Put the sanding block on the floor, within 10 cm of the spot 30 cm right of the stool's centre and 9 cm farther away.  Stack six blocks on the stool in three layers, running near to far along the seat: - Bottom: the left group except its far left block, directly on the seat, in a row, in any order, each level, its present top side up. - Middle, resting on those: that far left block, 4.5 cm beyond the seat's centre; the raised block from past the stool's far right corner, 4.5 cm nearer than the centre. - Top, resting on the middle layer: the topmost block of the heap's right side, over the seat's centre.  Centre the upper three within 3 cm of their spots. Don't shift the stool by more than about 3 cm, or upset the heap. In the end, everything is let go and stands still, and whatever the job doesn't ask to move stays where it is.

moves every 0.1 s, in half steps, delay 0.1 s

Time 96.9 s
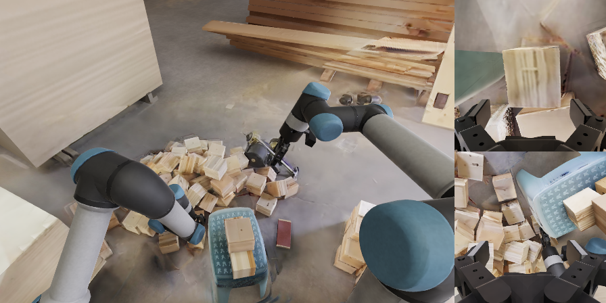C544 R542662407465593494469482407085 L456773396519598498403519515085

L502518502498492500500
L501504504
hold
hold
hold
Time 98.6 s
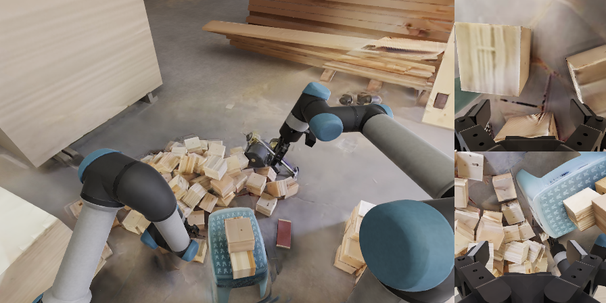C544 R542662407465593494469482407085 L447777387513599504402513514085

L502494500
L502496502
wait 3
L509502488502500502500
L526508455507502508500
L542510417514506513500
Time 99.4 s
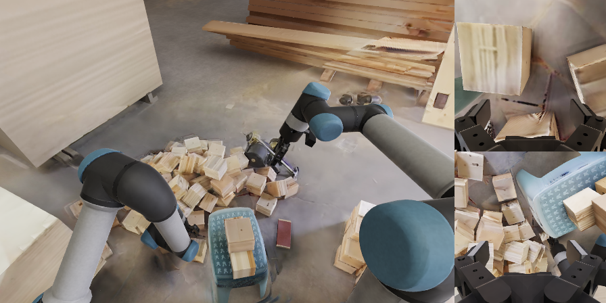C544 R542662407465593494469482407085 L448776386513599505402512514085

L546508393517508516500
L536502399517508514500
L522498429514506511500
L508500465507502506500
L498504489
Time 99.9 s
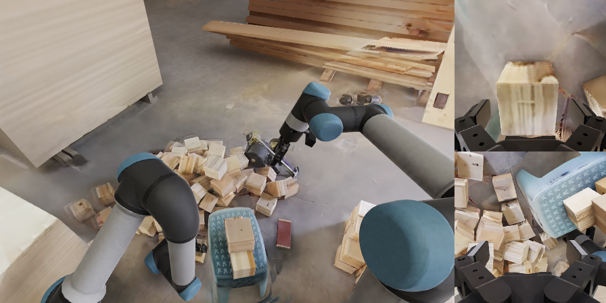C544 R542662407465593494469482407085 L457776368504598517402501520085

L497506497
L497506497
L497506497
L497506497
L498504498
hold
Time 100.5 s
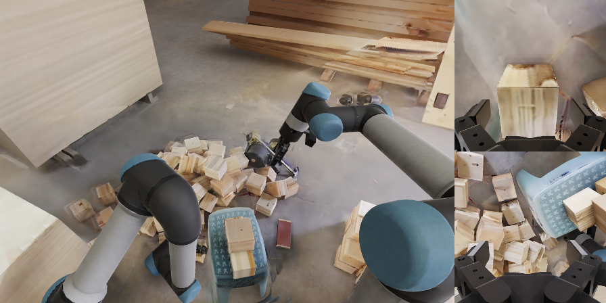C544 R542662407465593494469482407085 L456777368503598517402500520085

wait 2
L502512502
L501524504
L501522504
L501522504
L501522506
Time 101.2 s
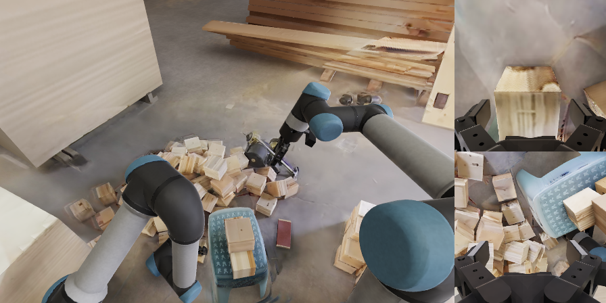C544 R542662407465593494469482407085 L456780368503599517402500520085

L501530506
L501528506
L501518504
L501516504
L501516504
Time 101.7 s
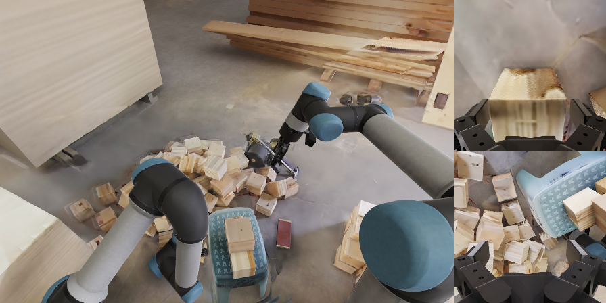C544 R542662407465593494469482407085 L457785369503599517402500520085

L501520504
L499516504
L499512504
L499510504
L502506502
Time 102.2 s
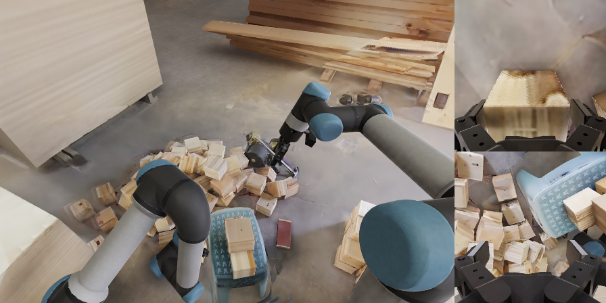C544 R542662407465593494469482407085 L457789369503599517402500520085

L500502500500502500460
L500498500500502500460
L500496500500500500460
L500494502500500500460
L500484502500500500460
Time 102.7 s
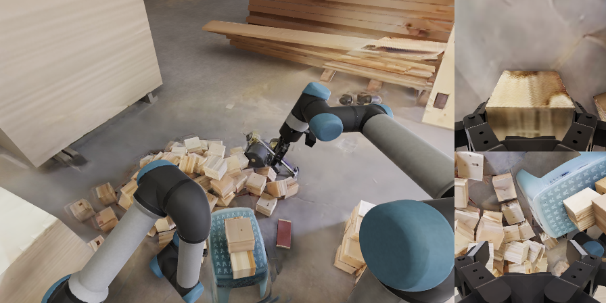C544 R542662407465593494469482407085 L457789369503599517402500520072

L502472502500500500460
L502464502
L502462502
L502474502
L502484500
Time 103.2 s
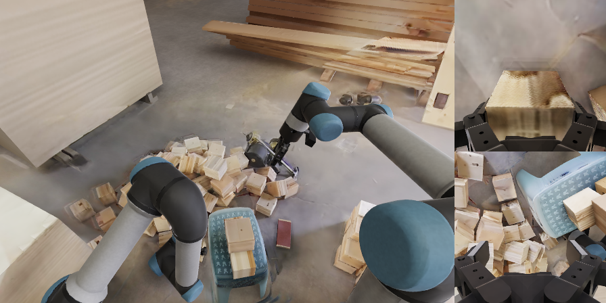C544 R542662407465593494469482407085 L457784370503599516402500520071

L502494500
L502494502
L503494503
L503494503
L502496502
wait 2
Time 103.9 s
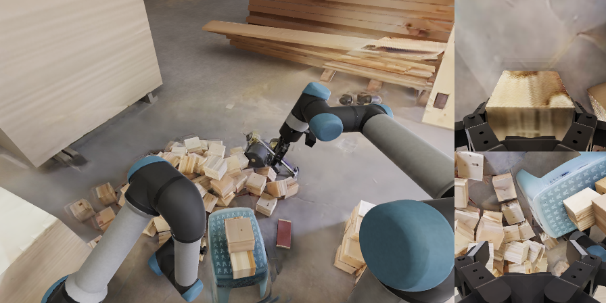C544 R542662407465593494469482407085 L457783370503599516402500520071

hold
L502494502
L502478509
L501454515500498500490
L499428522500496500490
L495404525500494500490
L490386527500492500490
L481372520500490500490
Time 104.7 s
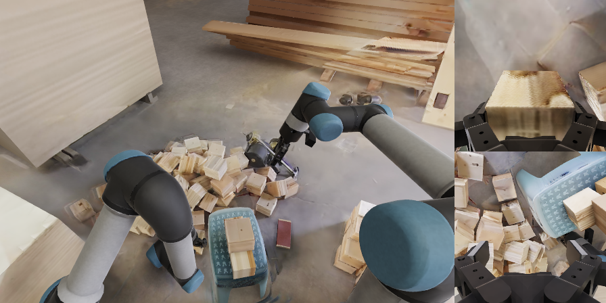C544 R542662407465593494469482407085 L457772373503599517402500518071

L472362514500490500490
L460356504500490500490
L452356496500490500490
L444360484500490500490
L440370475500490500490
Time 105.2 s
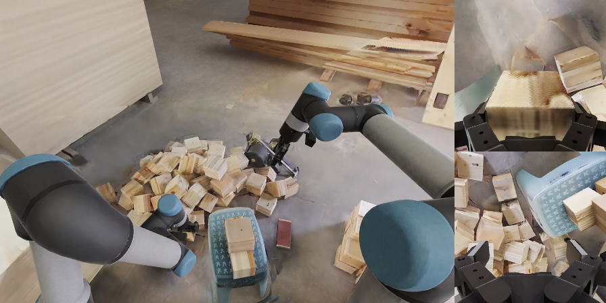C544 R542662407465593494469482407085 L449738375502599517401500510071

L438382466500490500490
L439398462500490500490
L443414461500492500490
L450434465500494500490
L461452471
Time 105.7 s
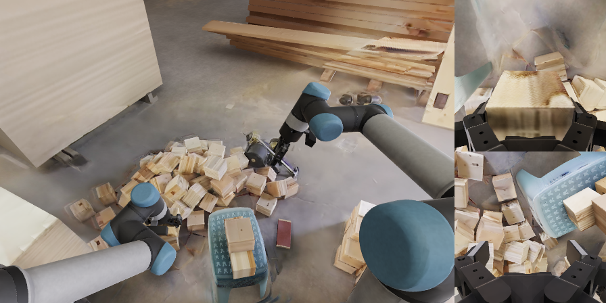C544 R542662407465593494469482407085 L437713368501599517400500504071

L474472480
L488490491
L495500497
hold
hold
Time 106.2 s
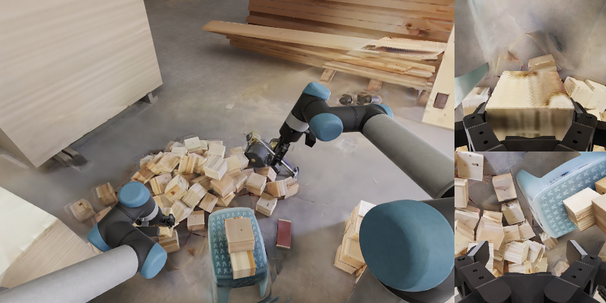C544 R542662407465593494469482407085 L432708365501598517400500503071

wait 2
L517500508500496500490
L561492532500494500490
L628486562500488500490
L691484580498486502490
L737492578498482502490
L755502559500484500490
